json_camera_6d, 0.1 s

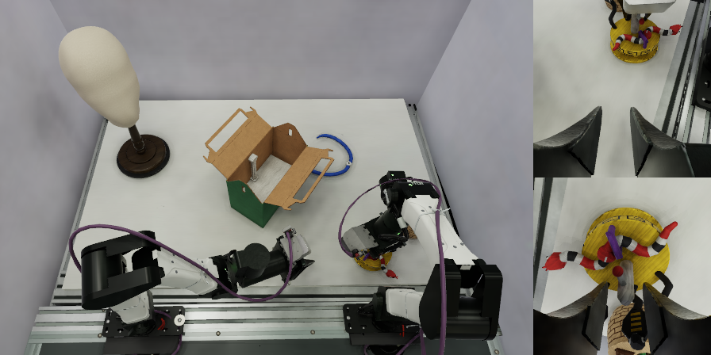R 301 177 922, -19 60 78, -45 -76 48, 37. L 106 199 871, 90 -21 39, 39 79 -48, 30. Camera 952, 1 -53 -85
{"right": {"position": [0.301, 0.177, 0.922], "rotation": [-0.875, 0.259, -0.410, -0.448, -0.756, 0.478], "gripper": 0.037}, "left": {"position": [0.106, 0.199, 0.871], "rotation": [0.205, -0.580, -0.789, 0.391, 0.787, -0.477], "gripper": 0.030}}

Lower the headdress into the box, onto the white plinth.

{"right": {"position": [0.301, 0.177, 0.922], "rotation": [-0.876, 0.257, -0.409, -0.446, -0.756, 0.479], "gripper": 0.000}, "left": {"position": [0.106, 0.199, 0.871], "rotation": [0.205, -0.579, -0.789, 0.392, 0.787, -0.476], "gripper": 0.030}}
